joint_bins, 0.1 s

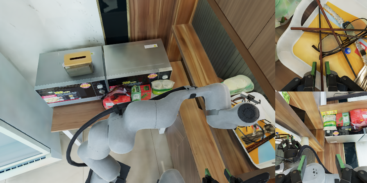R joints -47 -78 -19 -129 29 71 120, 103 -272 619, 70 25 -66, -37 93 -4, 60. L joints -14 19 -53 -82 35 114 -56, 442 -360 467, 43 -20 -88, -25 -96 9, 18. Camera -88 -41 1331, 48 20 -85, 39 -92 0

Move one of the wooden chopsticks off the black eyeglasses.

128 128 128 128 128 128 128 178 127 128 129 128 128 128 128 49
